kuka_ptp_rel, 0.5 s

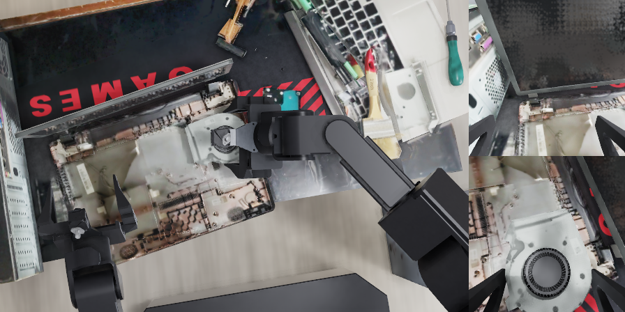R joints -44 17 50 -65 -32 48 43, 491 -6 68, 15 60 -78, 99 -15 8, 83. L joints -4 -5 2 105 4 1 -32, 448 238 117, 94 3 -35, 2 -100 -2, 99. Camera 363 16 1505, 7 -1 -100, -17 -98 0

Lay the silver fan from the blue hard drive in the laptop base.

R: PTP_REL {A1 0.16, A2 -7.17, A3 0.37, A4 4.43, A5 1.75, A6 -5.69, A7 1.24}
R: GRIP(41.8)
L: GRIP(98.9)
